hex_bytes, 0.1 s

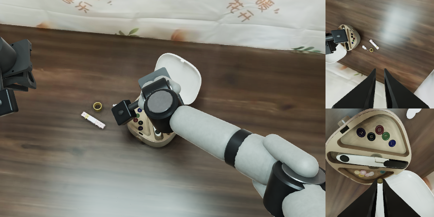R 10 1051 502, 15 96 24, -42 -15 90, 9. L -259 887 462, 29 96 -3, -95 28 -16, 15. Camera 1118, 0 91 42, 100 0 0

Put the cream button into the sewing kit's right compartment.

7FB800805800800800EFE800800800800800800D54
